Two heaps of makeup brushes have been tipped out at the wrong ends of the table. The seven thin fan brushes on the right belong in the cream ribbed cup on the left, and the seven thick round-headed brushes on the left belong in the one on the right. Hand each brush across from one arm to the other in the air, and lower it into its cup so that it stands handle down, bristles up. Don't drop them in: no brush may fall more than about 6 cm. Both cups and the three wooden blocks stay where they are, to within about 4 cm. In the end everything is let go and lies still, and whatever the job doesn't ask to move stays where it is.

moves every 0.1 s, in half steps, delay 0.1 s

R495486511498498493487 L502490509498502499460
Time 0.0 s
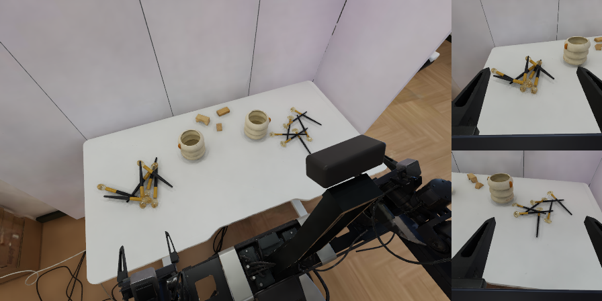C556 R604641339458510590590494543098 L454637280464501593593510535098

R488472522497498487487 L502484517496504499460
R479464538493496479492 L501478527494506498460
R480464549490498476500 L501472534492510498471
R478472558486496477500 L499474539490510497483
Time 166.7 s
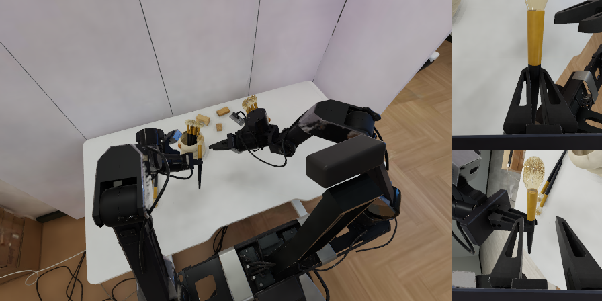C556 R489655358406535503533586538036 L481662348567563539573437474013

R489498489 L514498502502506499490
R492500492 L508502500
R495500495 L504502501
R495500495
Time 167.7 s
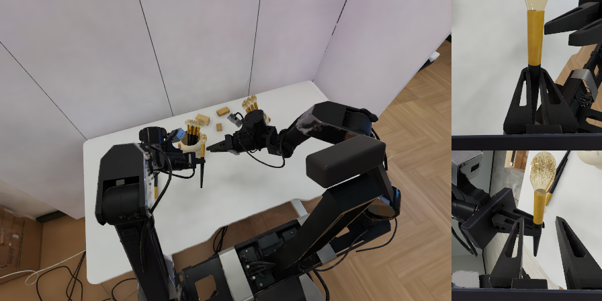C556 R487655356406534501532587538036 L483662349569562538572437471013

hold
R485508500498502499492
R469516498496502499492
R459520497496500499495
R457520498
R475510501500500500472
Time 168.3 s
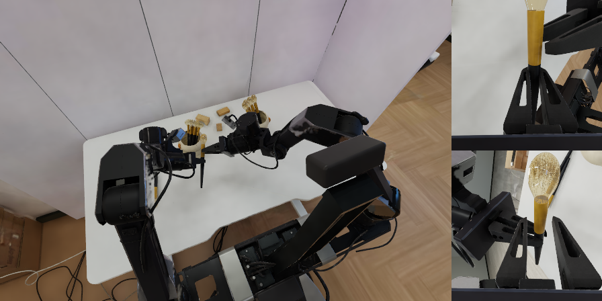C556 R480658356406534501532588535028 L483662349569562538572437471013

R489504501500500500472
R499498502500502500485
R501498502500502500488
R501498502500502500488
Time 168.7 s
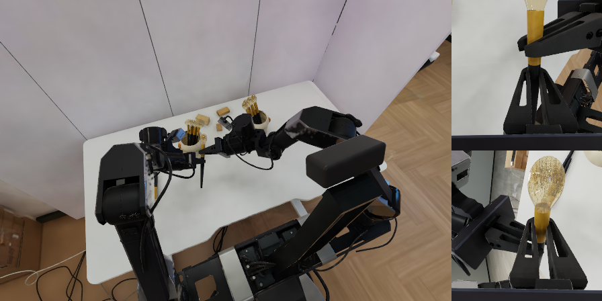C556 R479659356406534501532588535013 L483662349569562538572437471013

R499498502500502500488
L500500500500500500514
L501500498500500500514
L500500500500500500511
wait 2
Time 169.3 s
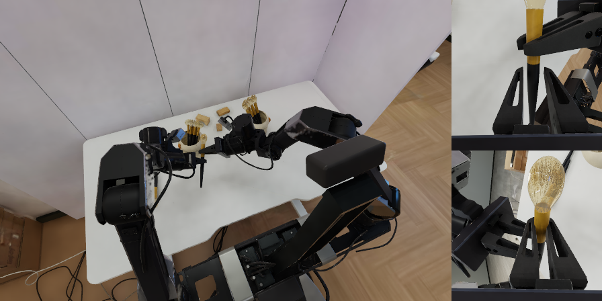C556 R479659356406534502533588535013 L483662349569562538572437471025

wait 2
R504498501 L486486492
R508498500 L471474484
R520492512507500498490 L462474487
R530488525516502494490 L462480496501496502500
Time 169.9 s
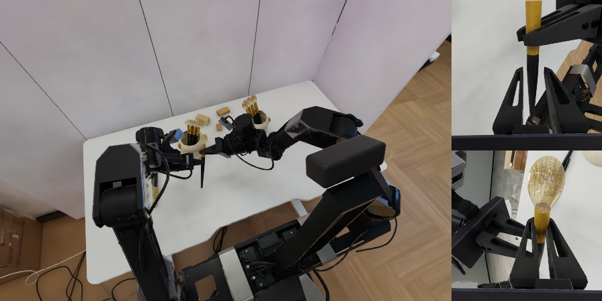C556 R480659356406535502533587537013 L479659346569562537572437470025

R542480543522504494490 L460498503499494510500
R549478549525506492490 L452508509500492516500
R552478552525506490490 L446516514499490518500
R553478550526506489490 L446522516497490518500
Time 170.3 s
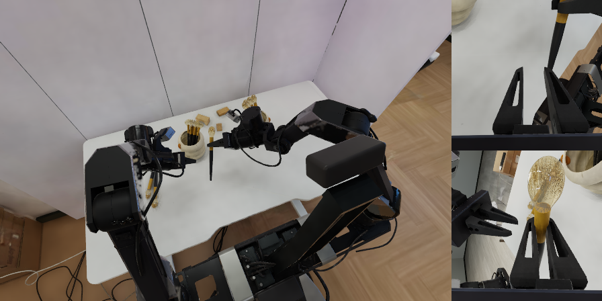C556 R489655363409539510538577551013 L472659347562568540578444473025

R552478552525506490490 L448526517497490520500
R553478550525506490490 L448526517497490520500
R554480552527506491490 L450524517499492520500
R555480550527506491490 L450524517497492518500
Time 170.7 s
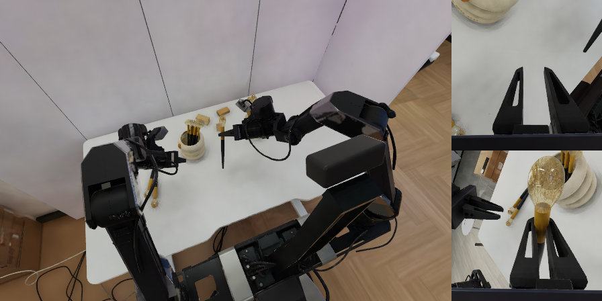C556 R498651372412543520545563564013 L462664351550576542587455478025

R555480550525508490490 L448524515497490518500
R555480550525508490490 L448524515497490520500
R553478550525506490490 L448524515499492520500
R555480550525506490490 L450524517499492520500
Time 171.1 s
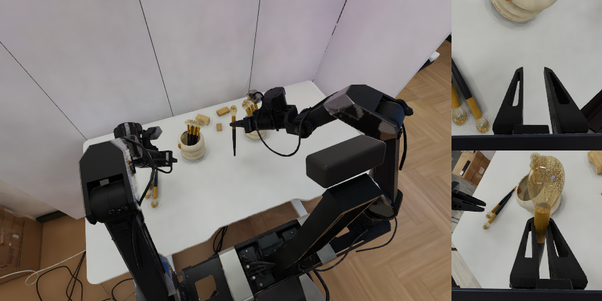C556 R508647381416544531551546573013 L453668354537582543593466483025

R555480550527506491490 L448526517499490518500
R555480550528506489490 L448524517499490518500
R555480550526506489490 L446524514497490520500
R553478550525508490490 L448524517499492520500
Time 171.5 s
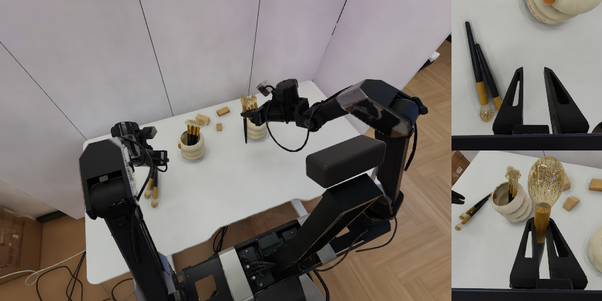C556 R518644390420543542555527579013 L444673356524587543597479489025

R549482555527508491490 L450524517499492518500
R543486555527506491490 L451524513497492518500
R529492539516504494490 L466516509499494512500
R517496538514504495490 L471512508499494510500
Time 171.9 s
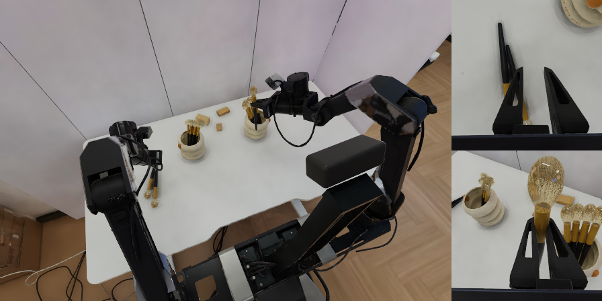C556 R526641399424540551559511580013 L436676359512589543599490493025

R508498539516504494490 L469512508499494510500
R507498541514504495490 L469512508499494510500
R505500535511504497490 L474512505499496510500
R504500522507502498490 L484506504498498506500
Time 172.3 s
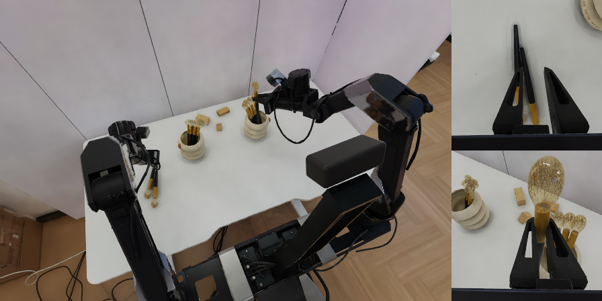C556 R527640405426537556561501580013 L432678361505590543600496496025

R502502517505502497490 L487504503499498504500
R499502518505502497490 L485506502499496504500
R499502520507502498490 L483508502499496504500
R499504520507502498490 L483508502499496504500
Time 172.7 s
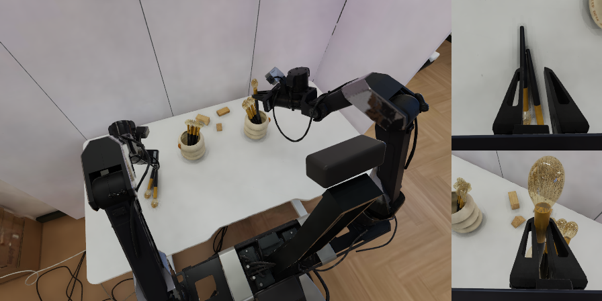C556 R526640408427537557561497579013 L430679361503590543600498497025

R499504520 L483504502500496506500
R499502520504502499490 L485504502500498506500
R502502515 L489504501
R504502509 L492504498
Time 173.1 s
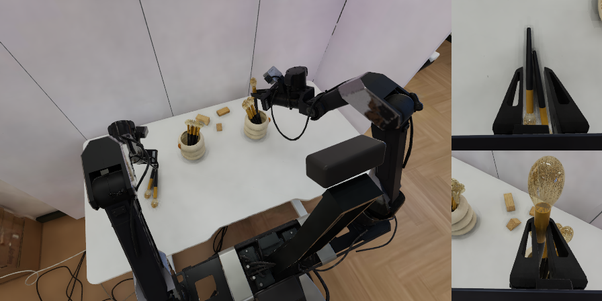C556 R526640410427536559561495579013 L429680362500590543600501497025

R502500507 L492502498
R503500505 L492502498
R503502505 L492502498
R503502505 L492502498
R503502505 L496502499
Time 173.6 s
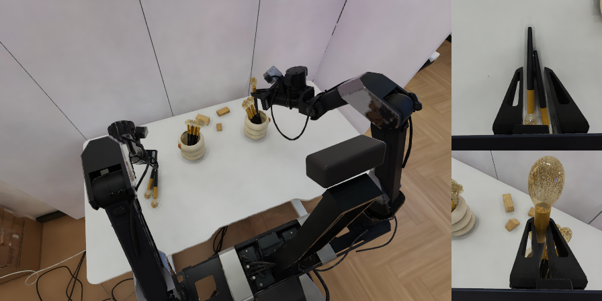C556 R526640411427535559561495579013 L428680362500590543600501498025

hold
hold
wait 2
R499518498499500498490 L500512506492498500500
R499538498499500496490 L503526513484498500500
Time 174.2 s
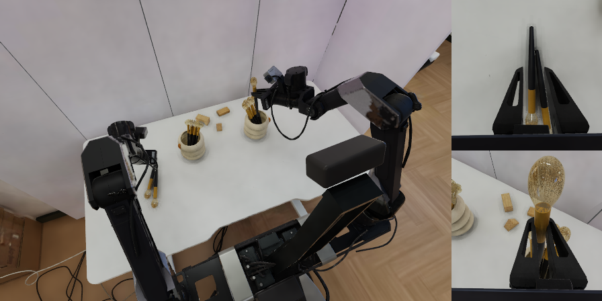C556 R526641411428535560562494578013 L427680362499591541600502498025

R497564495496500493490 L506544524475500499500
R498580491492500490490 L510554530471502500500
R496580491494500490490 L510554532475502499500
R494574490494500490490 L509552527478502498500
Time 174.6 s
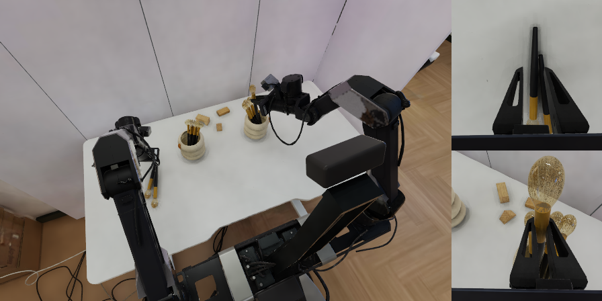C556 R526653412430540560562492578013 L428689366499597524600502499025

R494568490494498490490 L507544521485500500500
R494560490496498493490 L506538516
R496550493497500495490 L506532508
R496546493497498495490 L502528507
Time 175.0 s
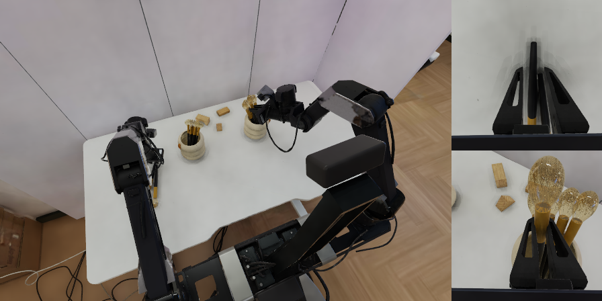C556 R526664411433544559563491578013 L428698368499599517600501499025

R496528493497498495515 L502516507500500500475
R496512493497498497515 L503506503500500500475
R496502493498498499512 L504504501500500500488
R495498495 L504502499500502500493
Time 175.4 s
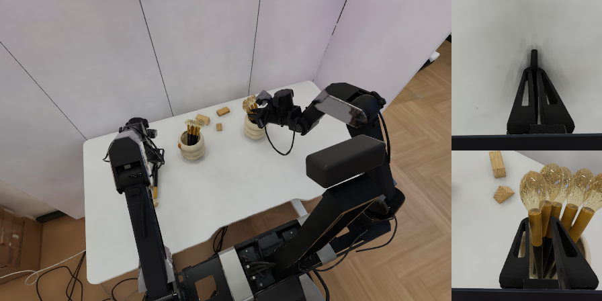C556 R526668411434546559562491578026 L428699370499598518600502499008

R495500495 L504502501500502500493
R495500495 L504502499498500499493
R497498495 L504502499
R505490489 L504490499
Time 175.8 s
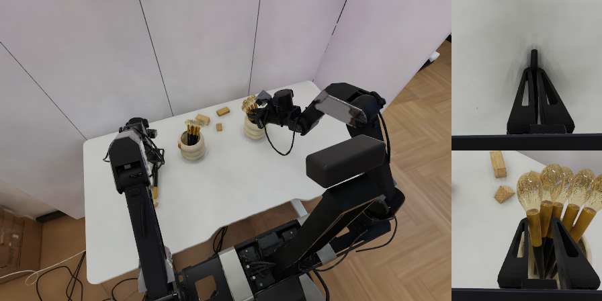C556 R526668411433546558562491578026 L428699370498598518600502499008

R514480485 L504478499
R524468480 L501458502
R529462477 L499444504
R529464479 L498442508
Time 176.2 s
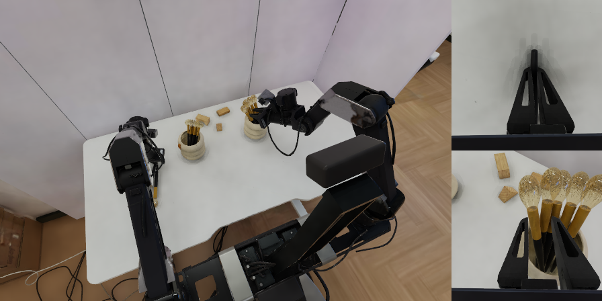C556 R529662407433546558561491579026 L429695368499599515600501498008

R527470485 L498448508
R519486493 L498468506
R511496499 L499484502
R506502502 L499492502
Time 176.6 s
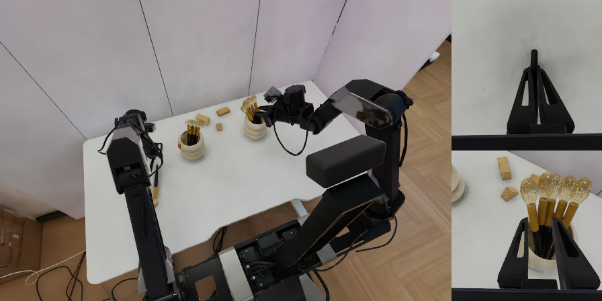C556 R531658405432545558561491578026 L429689369499599517600501498008

R506504502 L498492501
R503504503 L498492501
L499492502
L498494499
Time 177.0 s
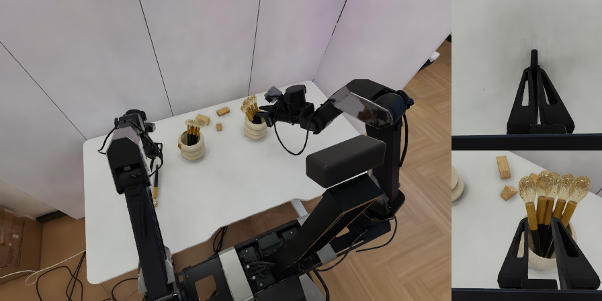C556 R532658405433546558561491578026 L429689369499599517600501498008

L498494501
hold
hold
hold
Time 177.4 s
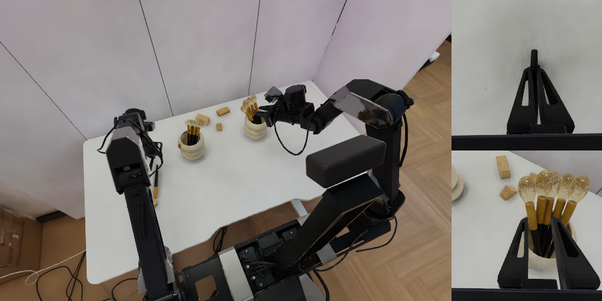C556 R532658405433546558561491578026 L429688370499598517600502498008

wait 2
R492496483508492500510 L516496494498498491493
R482494466516484500510 L534490489496494484493
R476496446521476500505 L550484485493490479493
R469494433525470501500 L561476484494490476493
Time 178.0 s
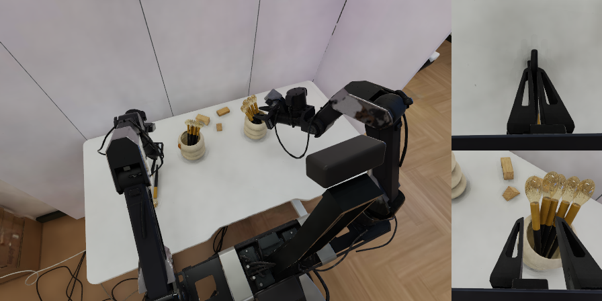C556 R530658400428541556554482582036 L433687367507599514600492504008

R469494431525470501500 L566474485493492473493
R469494431525470501500 L565474483492490475493
R469496431525468501500 L564478485492490475493
R469496431525468499500 L567478483491490473493
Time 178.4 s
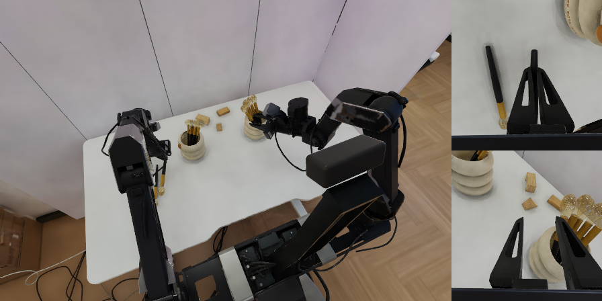C556 R524656388417530546536466587036 L446683364524596511596474512008

R471496434525470499500 L566476485492488471493
R469494433527470501500 L566476487492488471493
R469496433527470501500 L566476487489490472493
R469498431525470499500 L568476488489490472493
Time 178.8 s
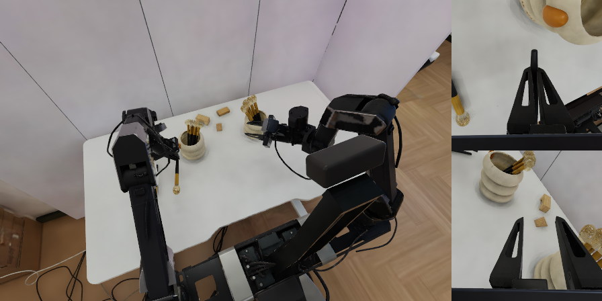C556 R518654376408523533518449584036 L459678361543590508587456522008

R469496431525468499500 L569478492492490471493
R469494431525468501500 L567476491492488471493
R471494434525470501500 L566476493492488471493
R469494431525470501500 L566474495492488471493
